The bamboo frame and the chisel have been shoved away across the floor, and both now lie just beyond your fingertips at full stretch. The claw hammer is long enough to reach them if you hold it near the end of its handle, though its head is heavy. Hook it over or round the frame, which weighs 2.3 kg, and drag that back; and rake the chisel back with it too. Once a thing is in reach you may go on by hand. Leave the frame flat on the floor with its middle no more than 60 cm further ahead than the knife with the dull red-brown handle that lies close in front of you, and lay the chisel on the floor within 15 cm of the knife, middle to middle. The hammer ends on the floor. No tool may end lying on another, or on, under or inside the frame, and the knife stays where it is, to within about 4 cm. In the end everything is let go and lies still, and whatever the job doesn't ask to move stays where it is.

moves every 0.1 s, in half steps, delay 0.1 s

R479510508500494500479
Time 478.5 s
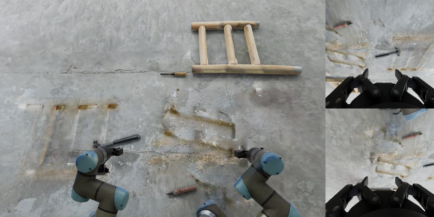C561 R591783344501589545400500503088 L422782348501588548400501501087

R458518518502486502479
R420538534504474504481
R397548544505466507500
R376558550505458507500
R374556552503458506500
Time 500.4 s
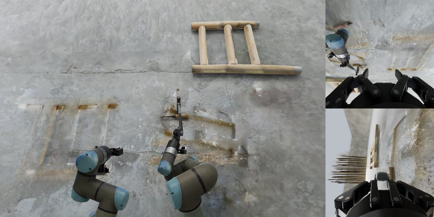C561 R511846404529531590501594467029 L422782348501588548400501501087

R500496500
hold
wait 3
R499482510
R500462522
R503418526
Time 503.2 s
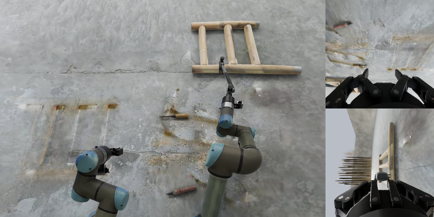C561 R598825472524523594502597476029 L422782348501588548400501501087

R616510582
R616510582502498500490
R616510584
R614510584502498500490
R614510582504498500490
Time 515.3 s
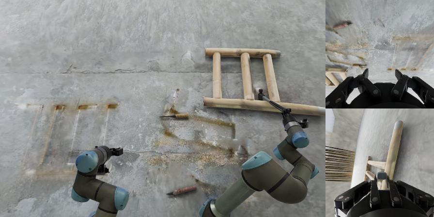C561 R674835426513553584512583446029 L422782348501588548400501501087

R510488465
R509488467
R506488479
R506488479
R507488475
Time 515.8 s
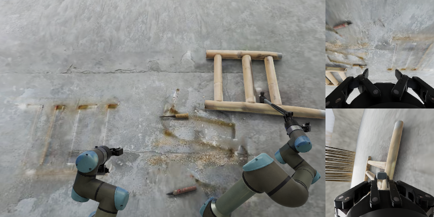C561 R675835420513553584512583446029 L422782348501588548400501501087

R507488467
R507490467
R505488466
R509486455
R509490473
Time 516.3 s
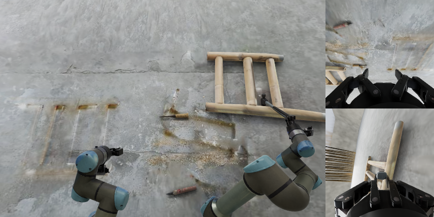C561 R676835415513553584512583446029 L422782348501588548400501501087

R511486453
R510488463
R513484455
R506492479
R505492468
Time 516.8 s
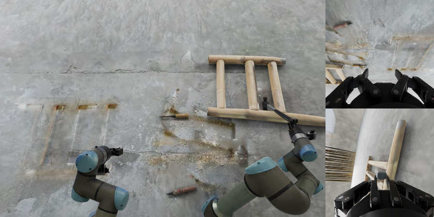C561 R678834409513553584512583446029 L422782348501588548400501501087

R511490455
R509494467
R504492478
R504492478
R507492475
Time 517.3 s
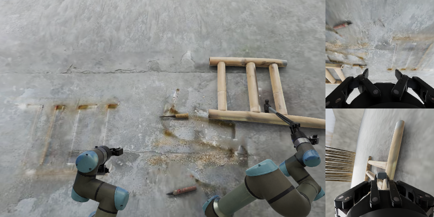C561 R679834402513553584512583446029 L422782348501588548400501501087

R510492465
R509492467
R504492478
R504492478
R505492474
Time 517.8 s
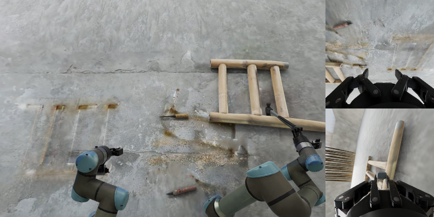C561 R681834396513553584512583446029 L422782348501588548400501501087

R507492467
R509492467
R504492478
R506492477
R505494474
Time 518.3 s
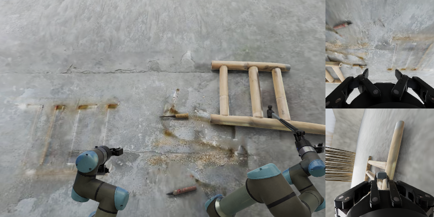C561 R682834390513553584512583446029 L422782348501588548400501501087

R510494465
R507494467
R506492477
R504492478
R507494475
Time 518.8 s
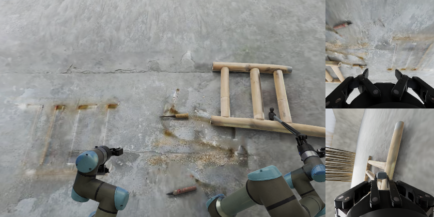C561 R684834384513553584512583446029 L422782348501588548400501501087

R507494467
R507494467
R504492478
R504492478
R504492476
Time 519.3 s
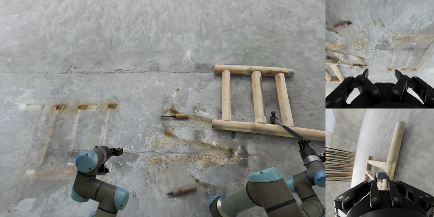C561 R685834378513553584512583446029 L422782348501588548400501501087

R507492467
R507494467
R504494478
R504494478
R504494476
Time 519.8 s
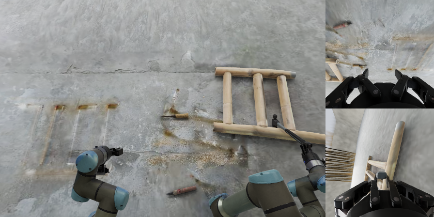C561 R687834372513553584512583446029 L422782348501588548400501501087

R507494467
R507492469
R504492478
R504494480
R504494480
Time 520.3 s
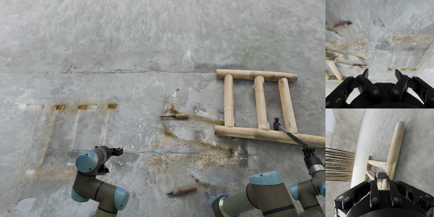C561 R688834366513553584512583446029 L422782348501588548400501501087

R506494477
R504494478
R504494482
R504494482
R504494484
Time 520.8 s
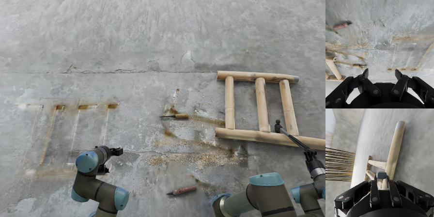C561 R690834361513553584512583446029 L422782348501588548400501501087

R501494486
R501494488
R501494488
R501494488
R501494490
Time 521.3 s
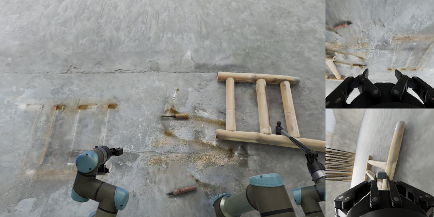C561 R690834358513553584512583446029 L422782348501588548400501501087

R501494492
R501494492
R501494492
R501494494
R501494494
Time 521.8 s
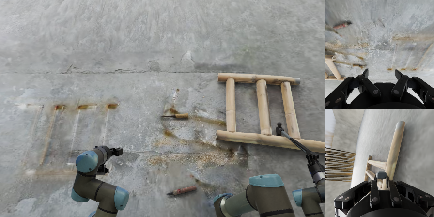C561 R690834357513553584512583446029 L422782348501588548400501501087

R501494494
R501494494
R501494494
R501494494
R501494494
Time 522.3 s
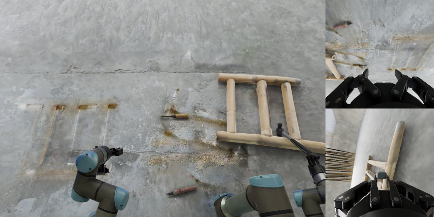C561 R691834355513553584512583446029 L422782348501588548400501501087

R501494494
R501494494
R501494494
R500494496
R500496498
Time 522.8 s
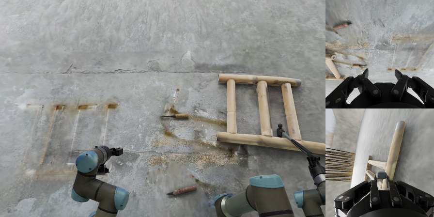C561 R691834354513553584512583446029 L422782348501588548400501501087

R500496500
R500496500
R500500500
hold
hold
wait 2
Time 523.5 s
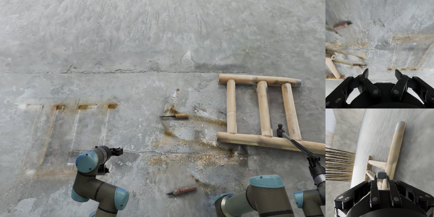C561 R691834354513552584513583446029 L422782348501588548400501501087

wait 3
R494494521
R486490541
R483456553
R483430547
R491384525498498500490
R495362510500496500490
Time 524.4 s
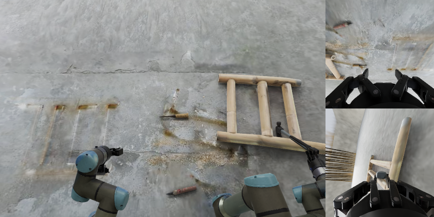C561 R688825362512552584512583446032 L422782348501588548400501501087

R494386461504480500490
R496436457506480501490
R497470433506472501490
R494476455506478503490
R495490429508468503471
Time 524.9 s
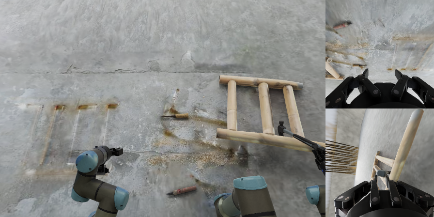C561 R687807353497549587519586452018 L422782348501588548400501501087

R491510445506476503483
R494522421506468503500
R500500500500500500500
R500500500500500500500
R494496521500508502500
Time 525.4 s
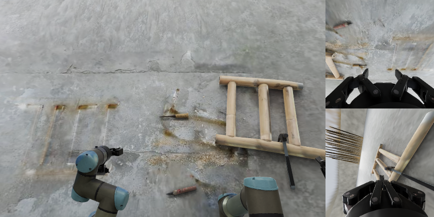C561 R687808344485546587524587458000 L422782348501588548400501501087

R495504489
R498504498
R498504500
R498504500
hold
R498504500
hold
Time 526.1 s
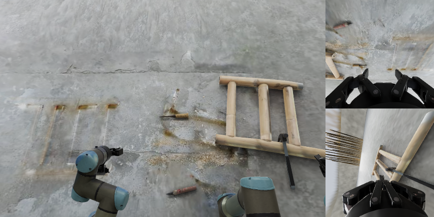C561 R686808345486546588523588458000 L422782348501588548400501501087

hold
hold
hold
R498508504493510505540
R497514508489518511540
R492526517482536520540
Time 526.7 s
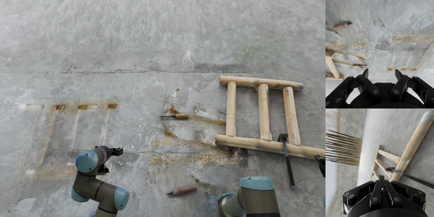C561 R686809345488548587520587455008 L422782348501588548400501501087

R492534521477548528540
R489542525473560533529
R491544525470560535516
R489544527470560535500
R489544527470560535500
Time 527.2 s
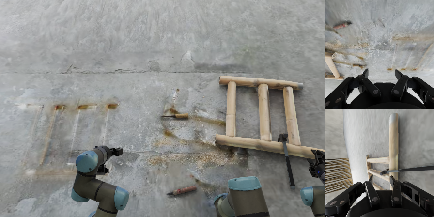C561 R684819351509566575473574438057 L422782348501588548400501501087

R489544525470562535500
R489544525470562535500
R491544525470560535500
R491544525470560535500
R489546525470560535500
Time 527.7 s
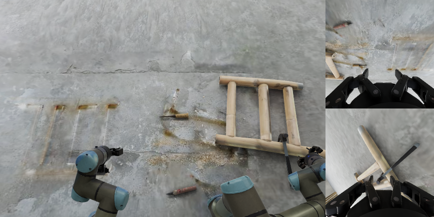C561 R682829356518584552431548446057 L422782348501588548400501501087

R489546525470562535500
R489550527470560535500
R489554527468560535500
R489574529473552529500
R491588529477544526500
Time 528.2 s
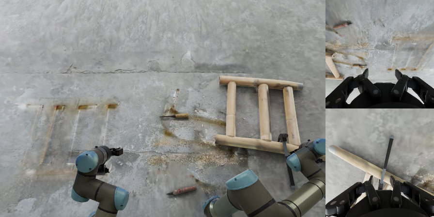C561 R679842363509598519402512483057 L422782348501588548400501501087

R496582524488524515500
R500560516495510506500
R501530506
R500514502
hold
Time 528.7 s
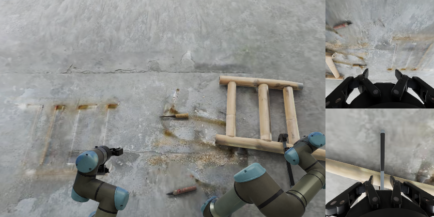C561 R678855366505599514400506493057 L422782348501588548400501501087

hold
R500518502
R500536504
R497558506502502502500
R497564508
R497556508
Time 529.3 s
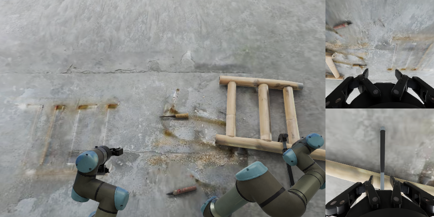C561 R678863367504599514400505494057 L422782348501588548400501501087

R500542504
R498528502
R500526502
R500520502
R500518502
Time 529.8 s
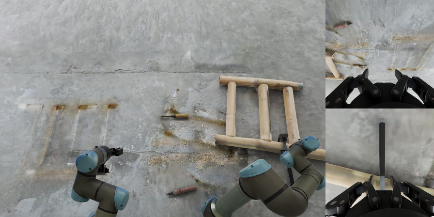C561 R678871368504599514400505494057 L422782348501588548400501501087

R498510502
R500504502
hold
hold
hold
R500500500500500500460
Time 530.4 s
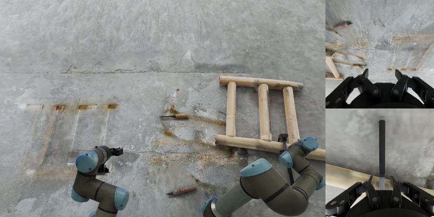C561 R678872368504599514400505494057 L422782348501588548400501501087

R500500500500500500460
R500500500500500500460
R500500500500500500461
R502500500500500500478
R502500500500500498479
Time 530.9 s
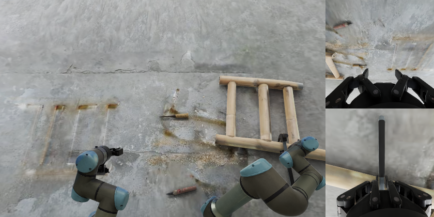C561 R678872368504599514400505494021 L422782348501588548400501501087

R502500500500500498479
R500500500500500498479
hold
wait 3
R499484510
R498468520
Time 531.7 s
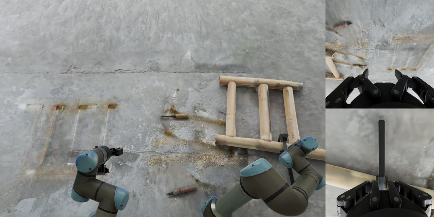C561 R678872368504599514400505494021 L422782348501588548400501501087

R500428524
R500398518
R501374510
R499372506
R502398502
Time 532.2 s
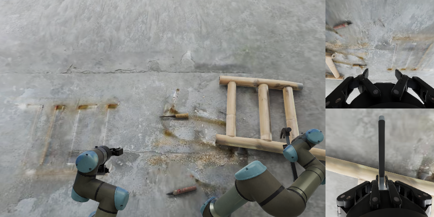C561 R677851371504599514400505494021 L422782348501588548400501501087

R502424502
R502464502
R502478502
R500494500
R500494500
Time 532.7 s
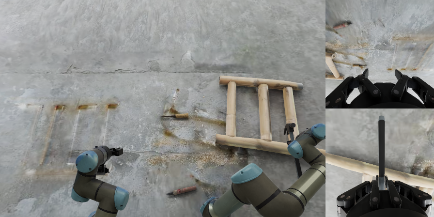C561 R677843372504599514400505494021 L422782348501588548400501501087

R500494500
hold
hold
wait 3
R500504476499496514490
R499506452495494526490
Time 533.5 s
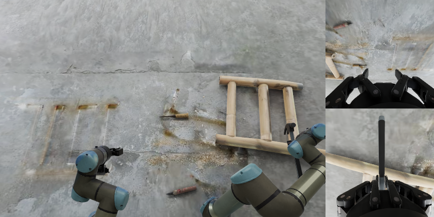C561 R677842371504599514400505494021 L422782348501588548400501501087

R501510408491490549490
R500516381488488563490
R502526361485484573490
R500534363485484571490
R499552373487486567490
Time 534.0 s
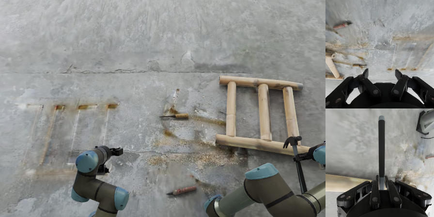C561 R676846345456590502411457485021 L422782348501588548400501501087

R502564380488488561490
R500582398491488553490
R501588408491490547490
R498594419492492543490
R500594422492492541490
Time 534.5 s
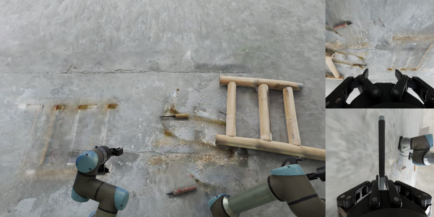C561 R677863322424564491438424484021 L422782348501588548400501501087

R500580444495494530490
R500566464496496520490
R499544488497498508490
R501536494
R500518498
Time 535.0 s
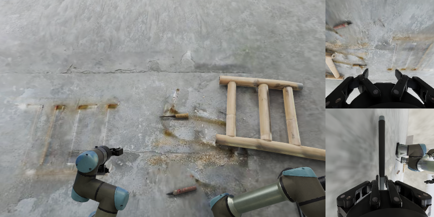C561 R677876314416552486450415484021 L422782348501588548400501501087

R498510498
R498504500
R498504500
R498504500
hold
hold
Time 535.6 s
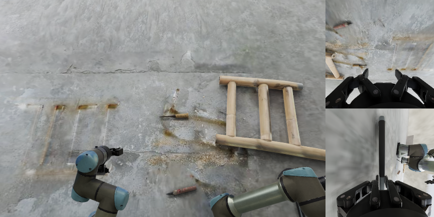C561 R677878314416552486450415484021 L422782348501588548400501501087

hold
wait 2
R500500500502500500524 L515510516498506502479
R500500500502500500524 L527522529496512504479
R500500500500500500524 L554542558493524505480
R500498498500500500514 L571554575491532507494
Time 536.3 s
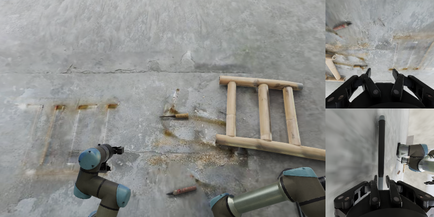C561 R677878314416552486450415484044 L426785353502589546400499507066

R504502498499502488500 L585566591491538509500
R508506501503504474500 L585566593489540511500
R514508501502506458500 L587564593491540511500
R516506502503508450500 L587564593489540511500
R518506500503508446500 L589566593491540509500
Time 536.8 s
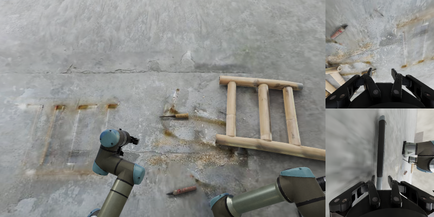C561 R678880314426566489436425485045 L444799372507592537406493535067

R518506500504508444500 L587566593489540509500
R532470501502504462500 L587566593489540509500
R546434505500504478500 L587564593489538511500
R546388507501502486500 L587564593491538511500
R532370501502502480500 L587566593491540511500
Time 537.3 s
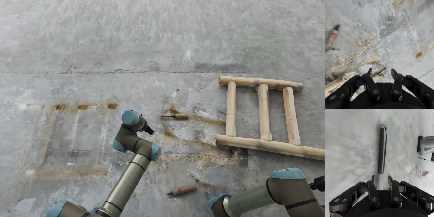C561 R685874315449586493415448487045 L464814393510596527422491562067

R520352498502502476500 L587566593489540509500
R519350496501504474500 L587566593489540509500
R515352495501504474500 L587566593489538509500
R515358495501504474500 L587568593489540511500
R510390497502502482500 L587568593489540511500
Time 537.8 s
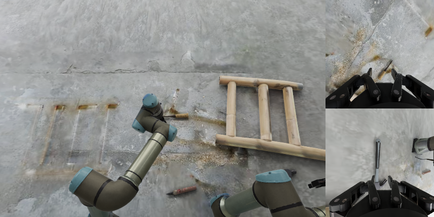C561 R689842314465593495407464488045 L483828414509598516446492584067

R508420499501502486500 L587568591489540511500
R504462498501502494500 L585570591489538509500
R502482498 L585570591489538509500
R500496500 L582576589491538509500
L582582587491538509500
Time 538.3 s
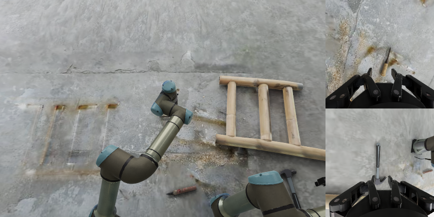C561 R691829314472596496405471490045 L505845437504600504478497598067

L562596567493530509500
L547606549493522505500
L520592522496510504500
L511570511
L502534500
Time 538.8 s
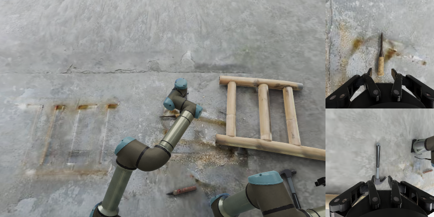C561 R691829314472596496405472490045 L514864448500600500493500600067

L500518498
hold
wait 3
L498522500
L498540500
L496562500
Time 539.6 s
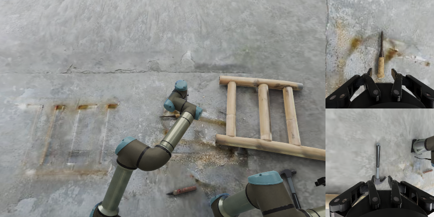C561 R691829314472596496405472490045 L514870447500600500493500600067

L494570501
L494564501
L494550501
L498534500
L498528500
